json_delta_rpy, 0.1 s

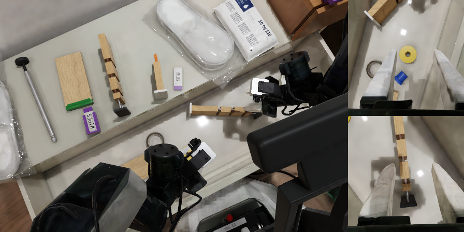R 344 -165 -32, 32 52 -80, 86 -51 1, 45. L 256 60 43, 21 -57 -79, -95 -32 -3, 44. Camera 251 119 762, 17 -7 -98, -40 -92 0

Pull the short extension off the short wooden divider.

{"right": {"position": {"x": 1.5, "y": 3.2, "z": -5.9}, "rotation": {"roll": 0.2, "pitch": -0.2, "yaw": 0.7}}, "left": {"position": {"x": -0.5, "y": 0.1, "z": -0.8}, "rotation": {"roll": 0.1, "pitch": 0.1, "yaw": -0.2}}}
